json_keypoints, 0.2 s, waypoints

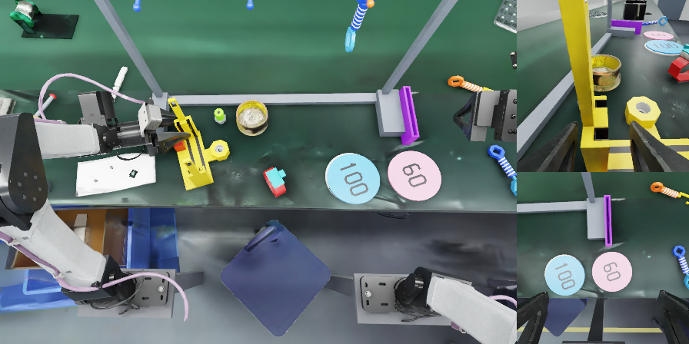R 281 -351 294, 45 3 -89, 0 -100 -3, 90. L 369 202 72, 28 -93 -23, -96 -29 2, 43. Camera 55 3 715, 30 2 -95, 2 -100 -2
{"right": {"points": [227.1, -354.3, 401.3, 281.3, -296.5, 295.9, 281.4, -406.0, 292.8]}, "left": {"points": [335.4, 313.7, 100.5, 339.0, 192.8, 72.9, 399.1, 211.1, 71.9]}}

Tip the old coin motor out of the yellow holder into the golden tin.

{"right": {"points": [227.1, -354.2, 401.4, 281.2, -296.4, 296.0, 281.4, -405.9, 292.9]}, "left": {"points": [336.8, 314.6, 99.1, 343.2, 194.6, 67.8, 403.8, 214.8, 67.9]}}
